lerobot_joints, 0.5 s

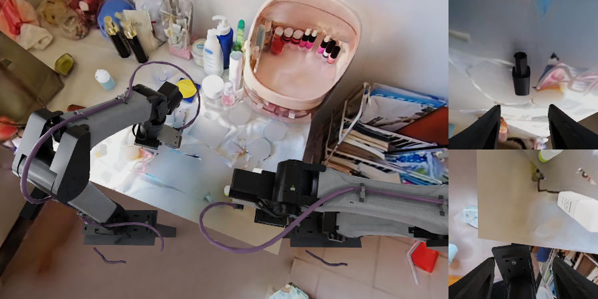R joints 78 75 63 -78 0 -3, 41 -113 157, 0 0 -100, 99 -16 0, 53. L joints -27 100 61 -59 -20 68, 258 244 55, 4 37 -93, -99 11 0, 45. Camera -39 -5 796, 33 0 -94, 1 -100 0
{"right_j1.pos": 77.9, "right_j2.pos": 74.5, "right_j3.pos": 62.9, "right_j4.pos": -78.3, "right_j5.pos": 0.1, "right_j6.pos": -2.8, "right_grip.pos": 60, "left_j1.pos": -27.1, "left_j2.pos": 100.2, "left_j3.pos": 60.5, "left_j4.pos": -58.7, "left_j5.pos": -20.4, "left_j6.pos": 67.5, "left_grip.pos": 50}

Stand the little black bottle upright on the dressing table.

{"right_j1.pos": 78.0, "right_j2.pos": 74.5, "right_j3.pos": 62.9, "right_j4.pos": -78.4, "right_j5.pos": 0.1, "right_j6.pos": -2.8, "right_grip.pos": 61, "left_j1.pos": -27.7, "left_j2.pos": 105.9, "left_j3.pos": 57.7, "left_j4.pos": -51.1, "left_j5.pos": -20.4, "left_j6.pos": 65.7, "left_grip.pos": 50}
